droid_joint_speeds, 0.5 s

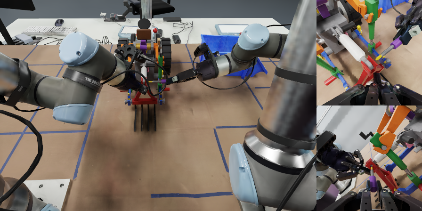R joints 78 -71 120 -78 -25 -108, 418 -77 152, -16 97 -19, 71 -1 -70, 15. L joints -110 -96 -143 6 77 17, 391 22 136, 49 -42 -76, -65 -76 0, 0. Camera -127 -1 562, 71 -5 -70, -5 -100 1

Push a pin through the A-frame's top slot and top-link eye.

[0.02, 0.00, 0.00, -0.02, 0.02, 0.02, 1.00, 0.00, 0.00, 0.00, 0.00, 0.00, 0.00, 1.00]
